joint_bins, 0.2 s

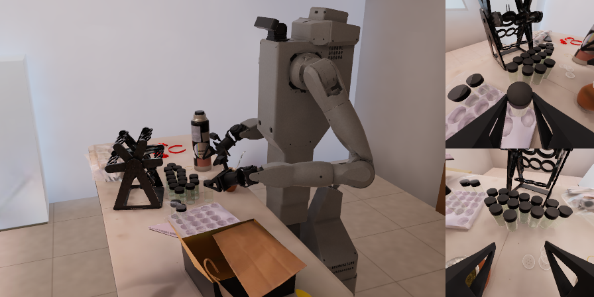R joints 41 -11 5 131 -2 -31 5, 352 -170 136, 82 21 -54, 26 -97 1, 89. L joints -20 27 -9 -116 9 19 34, 440 108 147, 58 -72 -38, -78 -63 1, 44. Camera 987 1686 914, -33 -88 -34, -93 36 0

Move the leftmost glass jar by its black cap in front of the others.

128 128 128 128 128 128 128 253 134 129 110 128 121 126 135 84
